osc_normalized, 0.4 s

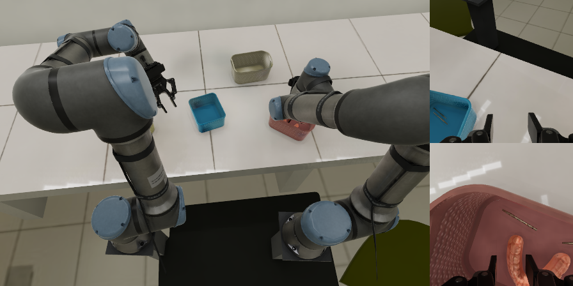R 478 -282 36, 2 12 -99, -20 -97 -12, 34. L 428 194 174, -50 -45 -74, -61 79 -7, 40. Camera -160 -6 940, 49 3 -87, 3 -100 -1

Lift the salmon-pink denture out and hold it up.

[-0.002, 0.000, -0.031, 0.000, 0.000, -0.007, 1.00, 0.000, 0.000, 0.000, 0.000, 0.000, 0.000, 0.08]
